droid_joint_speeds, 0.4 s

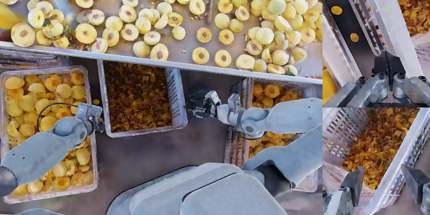R joints -99 -22 3 131 94 22 5, 300 -224 327, 53 47 -71, 34 -88 -33, 52. L joints -33 -38 109 -110 -107 24 -9, 363 138 236, 8 -36 -93, -59 -77 25, 1. Camera 210 131 1455, 10 -20 -97, -36 -92 16

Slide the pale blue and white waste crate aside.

[0.16, -0.28, -0.38, -0.20, 0.17, 0.04, -0.59, 0.49, 0.09, 0.00, -0.01, 0.04, -0.04, -0.11, 0.08, 0.97]
